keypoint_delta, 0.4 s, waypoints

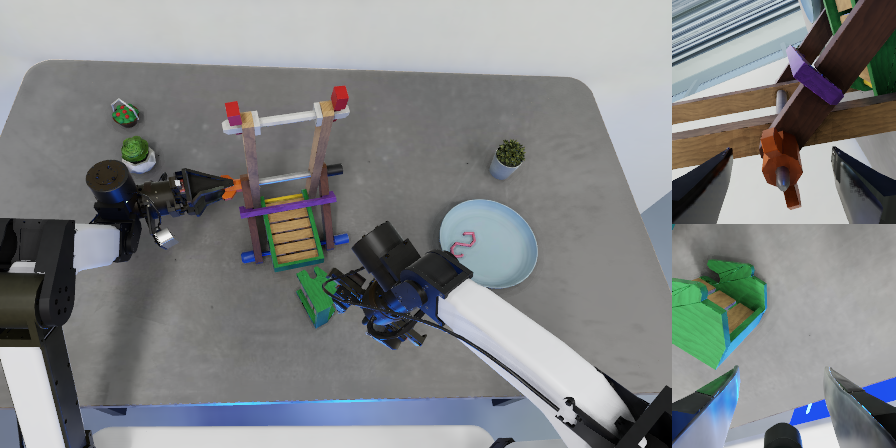R 88 725 226, -27 96 6, 81 26 -53, 50. L -137 707 451, 97 0 25, -9 94 34, 61. Camera 842, 7 88 48, 100 -8 0

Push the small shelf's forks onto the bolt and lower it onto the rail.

R502517446503485545512489598 L500500500499504502500496499
